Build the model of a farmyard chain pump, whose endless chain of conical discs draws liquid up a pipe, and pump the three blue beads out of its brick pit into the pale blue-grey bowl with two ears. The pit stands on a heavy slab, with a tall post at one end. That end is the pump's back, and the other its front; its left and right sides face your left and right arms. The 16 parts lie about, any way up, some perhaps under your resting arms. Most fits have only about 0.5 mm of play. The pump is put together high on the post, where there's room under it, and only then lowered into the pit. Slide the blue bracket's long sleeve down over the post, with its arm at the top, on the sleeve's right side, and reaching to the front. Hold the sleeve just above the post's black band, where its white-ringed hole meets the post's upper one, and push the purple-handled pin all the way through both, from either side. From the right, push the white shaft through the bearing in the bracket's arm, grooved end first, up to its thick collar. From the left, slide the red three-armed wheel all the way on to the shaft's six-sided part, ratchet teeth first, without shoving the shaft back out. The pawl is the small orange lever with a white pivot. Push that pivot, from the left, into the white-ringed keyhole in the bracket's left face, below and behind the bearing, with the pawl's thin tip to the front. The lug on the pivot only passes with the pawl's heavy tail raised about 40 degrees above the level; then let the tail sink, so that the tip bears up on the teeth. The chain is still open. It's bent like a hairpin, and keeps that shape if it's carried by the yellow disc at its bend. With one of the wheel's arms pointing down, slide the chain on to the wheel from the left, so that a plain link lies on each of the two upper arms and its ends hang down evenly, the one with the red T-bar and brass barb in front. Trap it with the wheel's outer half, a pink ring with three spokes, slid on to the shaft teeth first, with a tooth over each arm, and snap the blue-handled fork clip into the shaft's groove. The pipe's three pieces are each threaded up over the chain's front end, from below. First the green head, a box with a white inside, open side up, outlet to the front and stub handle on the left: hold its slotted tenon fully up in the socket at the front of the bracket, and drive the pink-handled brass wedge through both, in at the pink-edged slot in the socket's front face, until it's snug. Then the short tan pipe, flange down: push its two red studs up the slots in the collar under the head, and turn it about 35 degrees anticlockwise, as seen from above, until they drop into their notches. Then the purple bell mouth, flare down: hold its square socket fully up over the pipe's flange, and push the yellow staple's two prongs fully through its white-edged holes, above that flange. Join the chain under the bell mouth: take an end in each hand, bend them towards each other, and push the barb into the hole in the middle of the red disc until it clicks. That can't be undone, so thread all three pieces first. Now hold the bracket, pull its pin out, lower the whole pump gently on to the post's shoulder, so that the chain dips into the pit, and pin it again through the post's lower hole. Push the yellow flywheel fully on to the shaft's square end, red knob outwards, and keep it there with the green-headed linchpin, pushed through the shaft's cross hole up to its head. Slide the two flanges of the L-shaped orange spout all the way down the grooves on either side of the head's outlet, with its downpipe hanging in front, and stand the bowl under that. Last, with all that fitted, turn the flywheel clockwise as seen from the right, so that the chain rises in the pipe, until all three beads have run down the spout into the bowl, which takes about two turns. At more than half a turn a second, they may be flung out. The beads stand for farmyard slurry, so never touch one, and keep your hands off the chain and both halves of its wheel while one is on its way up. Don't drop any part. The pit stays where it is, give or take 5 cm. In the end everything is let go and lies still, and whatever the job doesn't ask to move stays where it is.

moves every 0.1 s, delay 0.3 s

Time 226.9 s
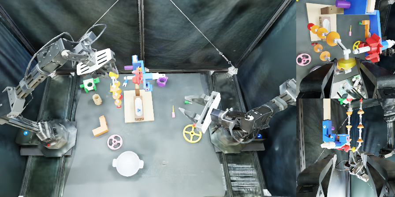C565 R532663323426544552444505417042 L469656347549585518585449512030

L508499503
L506499501
L503499501
hold
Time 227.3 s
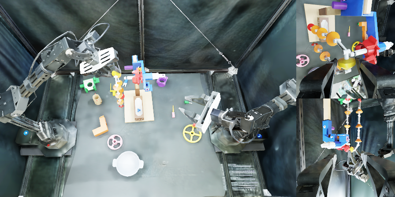C565 R532663323426544552444505417042 L472656348549585519585449512030

hold
hold
L503500501
L506500501
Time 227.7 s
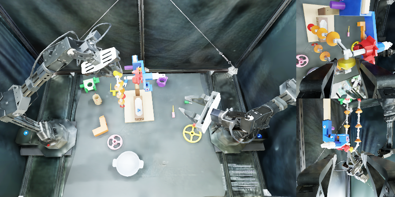C565 R532663323427544552444505417042 L473656348549585519585449512030

L508500501
L509499500500499500490
L508499500
L507499500
L507499501
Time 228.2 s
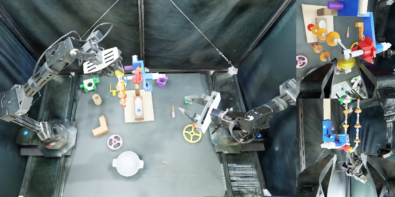C565 R532663323427544552444505417042 L475656349549585519585449512030

L508499501
L509499500
L508499500
L508498500
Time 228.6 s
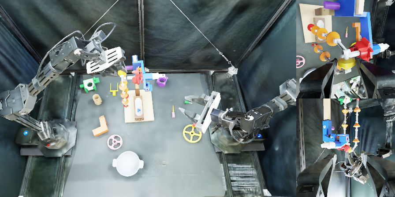C565 R532663323427544552444505417042 L478656349548585519585449513030

L507499500501500501490
L508499500
L508499500
L508499500
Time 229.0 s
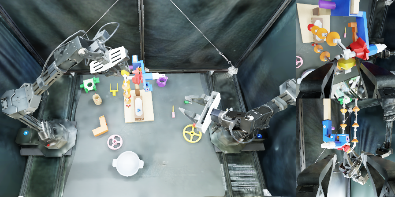C565 R532663323427544552444505417042 L481656349548585519585449513030

L507498500
L508498500
L506498501
L506499500
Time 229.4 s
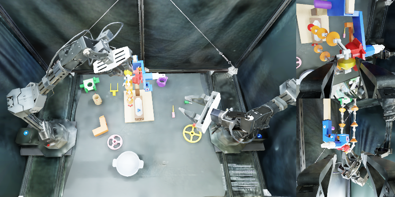C565 R532663323427544552444505417042 L484656349547586520585450513030

L506499500
L506499500
L506498500
L507498500
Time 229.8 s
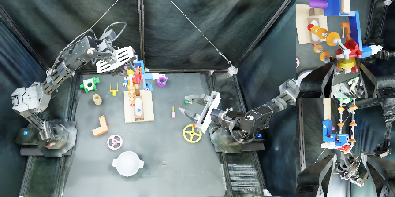C565 R532663323426544552444505417042 L487657350547586520586450513030

L506498500
L505499501
L504500501
L502499501
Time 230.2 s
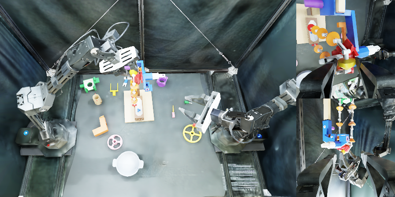C565 R532663323427544552444505417042 L489657350547586520586450513030

hold
L499498501
hold
hold
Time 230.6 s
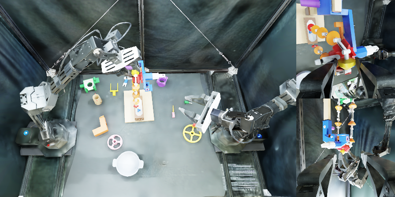C565 R532663323427544552444505417042 L491657350548586520586450513030

hold
hold
L499498500
hold
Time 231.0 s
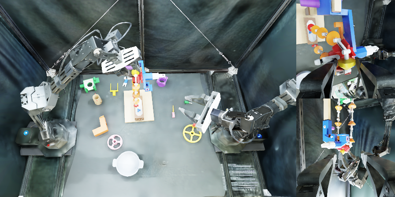C565 R532663323427544552444505417042 L491657350547586520586450513030

hold
hold
L499500501500499500514
L499500501500499500507
hold
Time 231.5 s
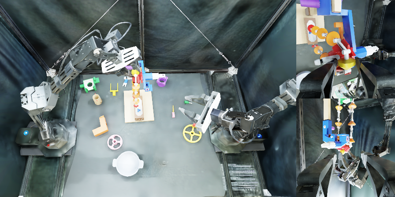C565 R532663323427544552444505417042 L491657350547586520586450513030

hold
L496493499
L493487497
L488477494
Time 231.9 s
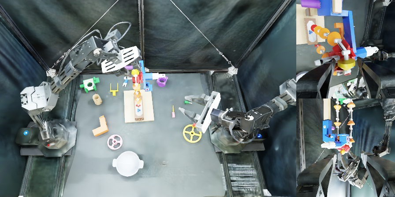C565 R532663323427544552444505417042 L491657350547586520585450513037

L484472493
L489483495
L494495498
L500502500
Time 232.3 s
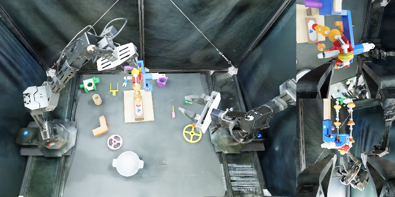C565 R532663323427544552444505417042 L487650349548585521585449513037

L502503499
L502504500
L502504500
L501503500
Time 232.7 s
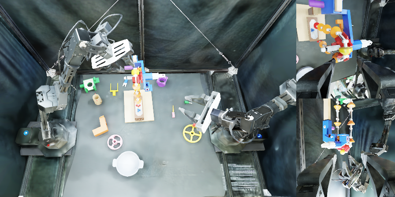C565 R532663323427544552444505417042 L485646348548585521585449514037

L502502499
hold
hold
hold
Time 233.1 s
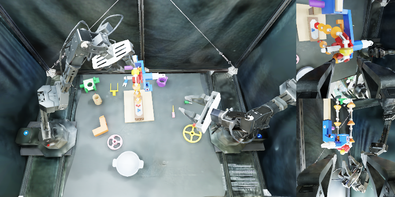C565 R532663323427544552444505417042 L485647348547586521585449514037

hold
L493503487500505503500
L486507474501509505500
L479507464501511505500
L476506461502512503500
L477509462502513505500
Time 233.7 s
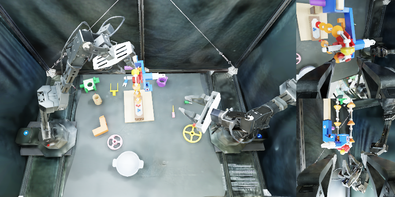C565 R532663323427544552444505417042 L485649346545587519587453512037

L479512465502513506500
L485509477501509505500
L485510477502509504500
L484514474502511505500
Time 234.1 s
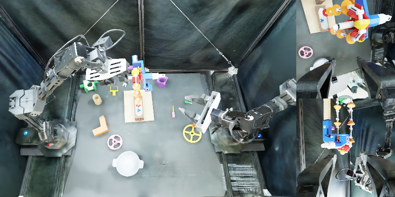C565 R532663323427544552444505417042 L479652332542590513591458497037

L482514470502512506500
L482517469502514507500
L482520470502515507500
L484517474502513506500
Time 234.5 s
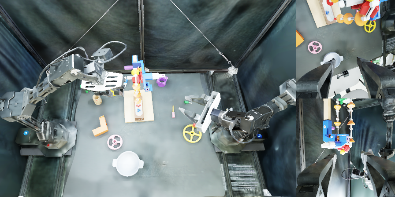C565 R532663323427544552444505417042 L474656324538592510592463487037

L485521475501514507500
L485524474501515508500
L487520479501513506500
L487522480501514506500
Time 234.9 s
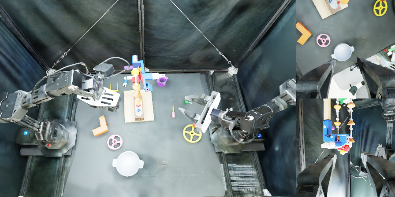C565 R532663323427544552444505417042 L468663311530595504591472468037

L487526479501516507500
L489522484500512506500
L490525484500513507500
L489529485500515507500
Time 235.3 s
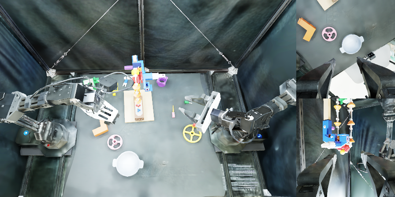C565 R532663323427544552444505417042 L464671303523597501585480451037

L492523489501512505500
L492526489501513506500
L492531490500516507500
L494525493500512506500
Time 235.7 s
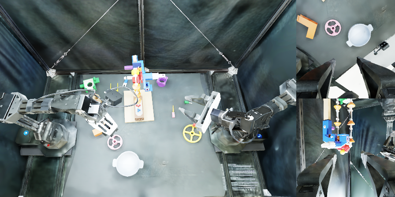C565 R532663323427544552444505417042 L461680297514599497577487437037

L495529494500512507500
L496536495500515508500
L496531497500512507500
L498533499500512507500
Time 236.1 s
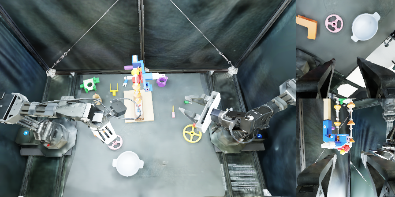C565 R532663323427544552444505417042 L458688294507600496565492425037

L498539501500514508500
L498534501500512507500
L499534504500511507500
L500539506499513508500
